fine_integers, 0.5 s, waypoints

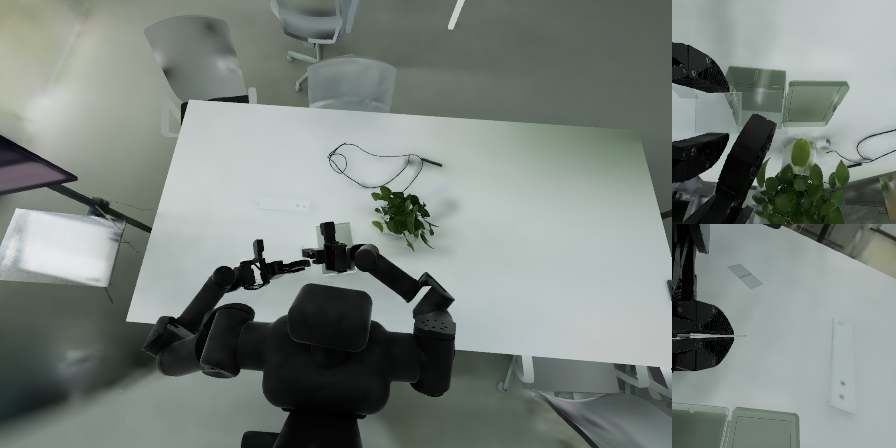R 322 135 155, 21 61 -76, 35 -77 -53, 2. L 269 129 143, 29 -80 -53, 18 -50 85, 46. Camera 67 -8 1360, 31 2 -95, 7 -100 0
32242,13457,15458,-24576,-3613,-4151,185,26898,12939,14311,21021,3717,2085,4578

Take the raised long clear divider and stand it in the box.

32230,13550,15632,-24564,-3515,-4174,0,26891,12922,14329,21020,3719,2080,6382
